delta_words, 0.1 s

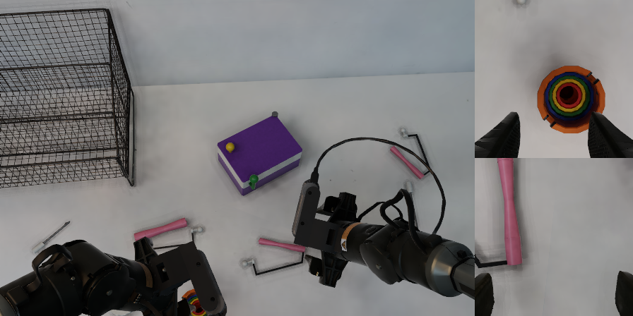R 137 732 265, -24 88 40, 26 -34 90, 75. L -82 669 152, 31 94 13, 36 0 -93, 40. Camera 783, 0 87 49, 100 0 0

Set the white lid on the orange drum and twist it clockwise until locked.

R left 38 up 8 near 9 tipaway 7 ccw 5 tipleft 11 open 1 L left 38 down 9 away 3 tipnear 1 ccw 12 tipleft 1 open 1
